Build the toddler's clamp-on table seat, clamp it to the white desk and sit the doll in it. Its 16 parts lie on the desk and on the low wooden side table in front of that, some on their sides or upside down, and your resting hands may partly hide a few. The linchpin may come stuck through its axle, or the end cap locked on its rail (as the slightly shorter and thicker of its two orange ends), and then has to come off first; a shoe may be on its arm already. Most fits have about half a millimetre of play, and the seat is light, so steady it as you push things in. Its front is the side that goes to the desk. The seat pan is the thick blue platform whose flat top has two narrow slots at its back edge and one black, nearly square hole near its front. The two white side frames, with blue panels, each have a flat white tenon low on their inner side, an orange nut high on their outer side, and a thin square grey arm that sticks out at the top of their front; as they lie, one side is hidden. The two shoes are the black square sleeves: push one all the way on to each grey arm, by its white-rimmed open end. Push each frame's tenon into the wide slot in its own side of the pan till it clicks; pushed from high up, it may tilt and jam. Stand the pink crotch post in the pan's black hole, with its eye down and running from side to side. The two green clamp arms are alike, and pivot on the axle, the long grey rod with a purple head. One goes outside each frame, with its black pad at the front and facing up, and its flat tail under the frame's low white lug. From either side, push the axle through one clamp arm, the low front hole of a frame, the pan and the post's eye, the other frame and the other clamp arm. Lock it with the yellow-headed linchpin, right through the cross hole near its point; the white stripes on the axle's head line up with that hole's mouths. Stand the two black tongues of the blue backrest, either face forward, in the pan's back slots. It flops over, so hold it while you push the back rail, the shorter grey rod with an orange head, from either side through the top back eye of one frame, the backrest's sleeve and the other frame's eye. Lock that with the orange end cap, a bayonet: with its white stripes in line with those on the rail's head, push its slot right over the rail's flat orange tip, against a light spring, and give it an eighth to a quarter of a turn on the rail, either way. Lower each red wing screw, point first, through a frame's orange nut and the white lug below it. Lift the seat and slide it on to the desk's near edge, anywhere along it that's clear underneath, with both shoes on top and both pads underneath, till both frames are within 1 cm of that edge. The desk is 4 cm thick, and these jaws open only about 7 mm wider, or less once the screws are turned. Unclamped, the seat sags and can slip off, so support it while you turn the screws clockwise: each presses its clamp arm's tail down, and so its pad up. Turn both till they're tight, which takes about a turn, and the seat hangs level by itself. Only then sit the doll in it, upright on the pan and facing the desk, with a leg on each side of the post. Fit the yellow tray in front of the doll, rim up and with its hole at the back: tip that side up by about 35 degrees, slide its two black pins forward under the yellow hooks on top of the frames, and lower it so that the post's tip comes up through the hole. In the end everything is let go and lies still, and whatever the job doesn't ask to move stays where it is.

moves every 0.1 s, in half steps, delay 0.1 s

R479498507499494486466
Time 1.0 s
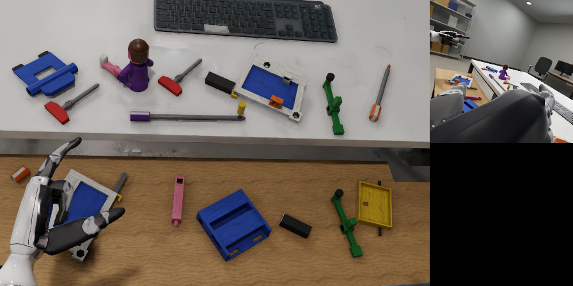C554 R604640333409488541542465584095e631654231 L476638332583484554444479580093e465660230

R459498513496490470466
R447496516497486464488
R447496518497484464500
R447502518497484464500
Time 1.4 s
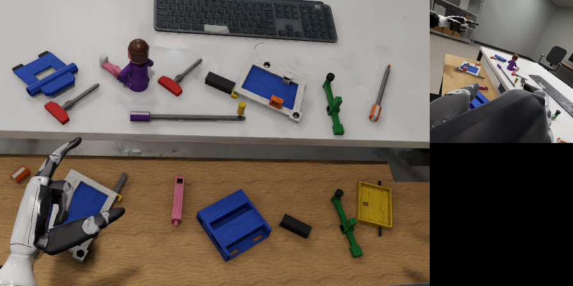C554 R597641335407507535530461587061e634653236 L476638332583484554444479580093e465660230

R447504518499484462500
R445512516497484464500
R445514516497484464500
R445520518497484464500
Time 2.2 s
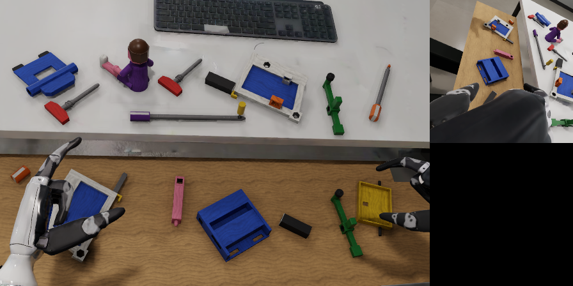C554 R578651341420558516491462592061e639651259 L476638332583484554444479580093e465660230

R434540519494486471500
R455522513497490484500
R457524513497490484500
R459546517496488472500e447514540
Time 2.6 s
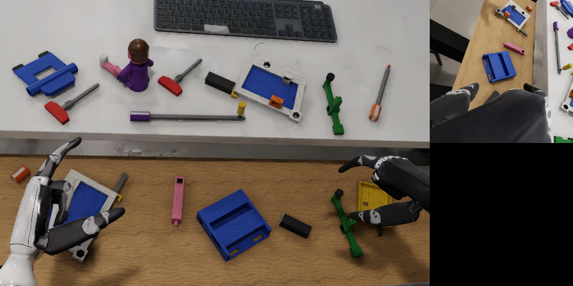C554 R568657344430571508477467592061e627657268 L476638332583484554444479580093e465660230

R459536511495488480500e444518528
R455534511497490484500
R457550513496490474500
R461544507496490478500
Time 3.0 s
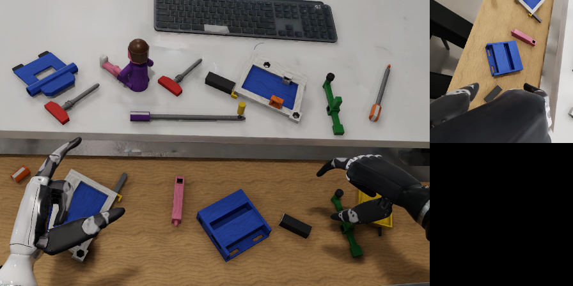C554 R563665346443582503467474591061e619659274 L476638332583484554444479580093e465660230

R459542509497490480500e437516517
R461554513496490474500e425518513
R453550507491492481500
R455550509495490482500
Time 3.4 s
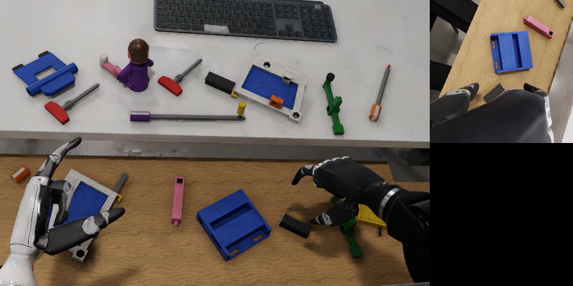C554 R556675348458591498458482589061e610661278 L476638332583484554444479580093e465660230

R461558511496490476500
R463556509496490476500e443504514
R471530506499492488500e450506502
R474526502496496494500
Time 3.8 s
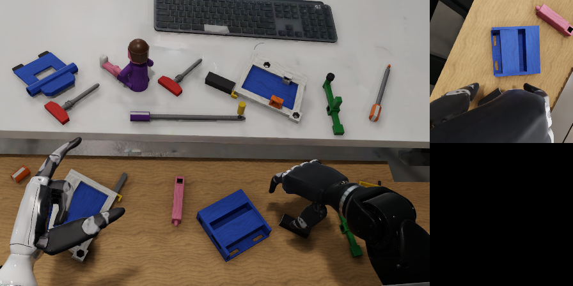C554 R549685350472596494450491586061e602661281 L476638332583484554444479580093e465660230

R483532507497498488500
R483532507497496488500
R480522505501494490500
R486520505501496490500e474502500
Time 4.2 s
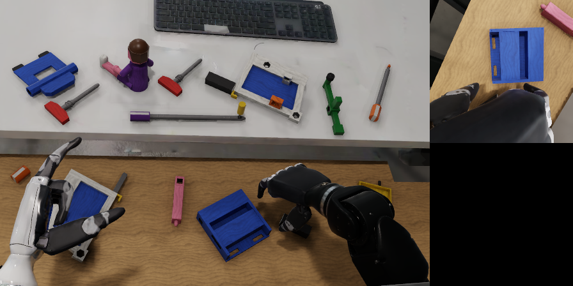C554 R546690351478597491449496586061e597661282 L476638332583484554444479580093e465660230

R488516503500496494500e474502498
R488514503498498496500
R492516503498498494500
R492516503500498494500
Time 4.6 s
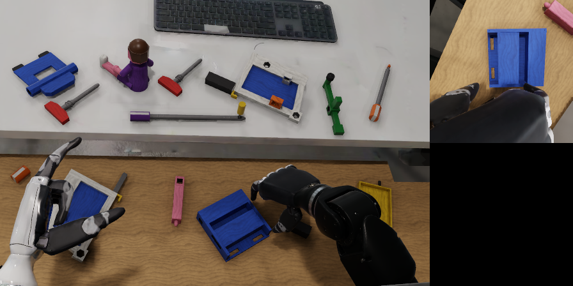C554 R545694351482598490447499585061e594662282 L476638332583484554444479580093e465660230

R492512503500498494500
R494508502
R496504504
hold
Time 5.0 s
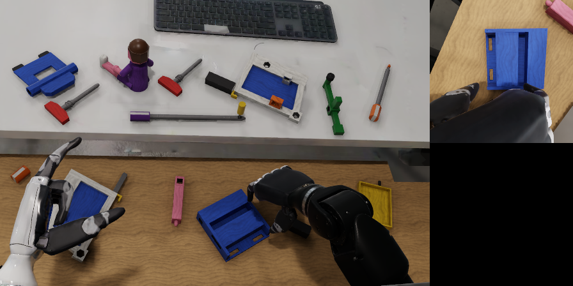C554 R543695352484598490446500584061e593661283 L476638332583484554444479580093e465660230

hold
hold
hold
hold
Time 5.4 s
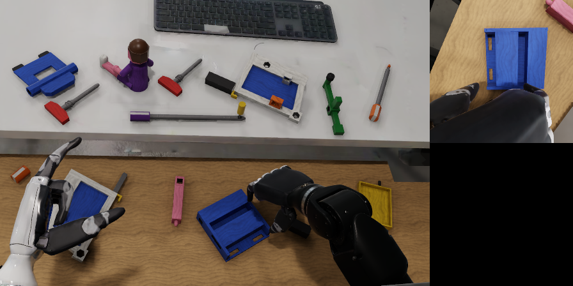C554 R543696352485598490446500584061e592661283 L476638332583484554444479580093e465660230

hold
hold
R496520496
R493536491
R493532489
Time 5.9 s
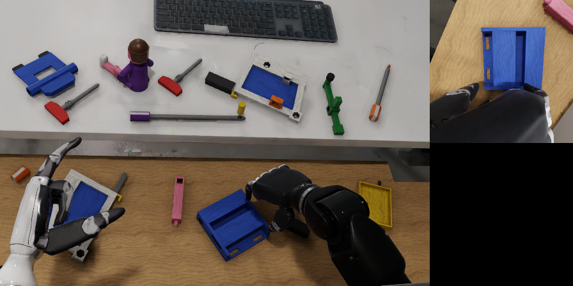C554 R543697353485598492446499584061e592661283 L476638332583484554444479580093e465660230

R497530488
R497528492
R499520492
R499520492
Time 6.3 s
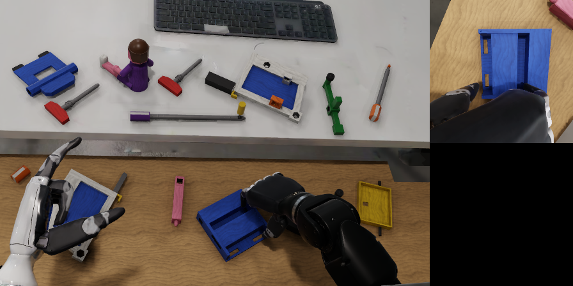C554 R542702352485598491446499584061e591662282 L476638332583484554444479580093e465660230

R498518496
R498520494
R500514494
R498508500498500500480
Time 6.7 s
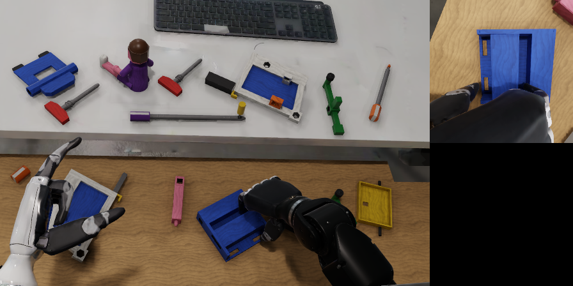C554 R541705352485598491446500584061e590662281 L476638332583484554444479580093e465660230

R496504506500500500480
R493502512500500500494
R495500510
R496498506500500502460
